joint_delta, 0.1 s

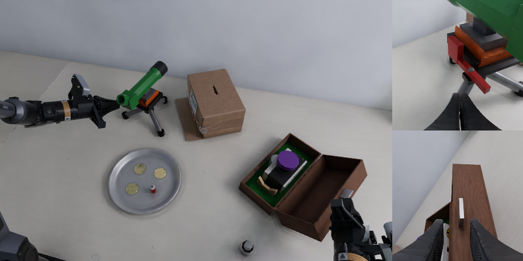R joints -2 76 -2 20 -51 43, 285 -333 136, 93 -18 -32, -36 -59 -73, 24. L joints 24 125 -65 87 -59 -41, 472 315 91, 68 -62 -38, -67 -74 2, 0. Camera 1 -67 688, 58 15 -80, 25 -97 0

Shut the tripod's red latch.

R482538499470464527499 L490486510491503508500
